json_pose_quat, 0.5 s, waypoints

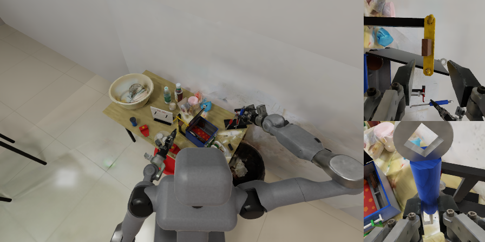R 546 -308 277, 61 31 -73, 45 -89 0, 18. L 437 110 240, 90 -43 0, -1 0 100, 40. Camera -101 48 1292, 51 2 -86, 2 -100 -1
{"right": {"position": [0.546, -0.308, 0.277], "rotation": [0.087, -0.905, -0.213, -0.359], "gripper": 0.018}, "left": {"position": [0.437, 0.110, 0.240], "rotation": [0.598, 0.598, 0.375, 0.380], "gripper": 0.040}}

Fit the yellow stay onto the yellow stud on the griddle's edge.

{"right": {"position": [0.547, -0.416, 0.163], "rotation": [0.024, -0.943, -0.065, -0.325], "gripper": 0.003}, "left": {"position": [0.437, 0.111, 0.241], "rotation": [0.598, 0.597, 0.375, 0.380]}}
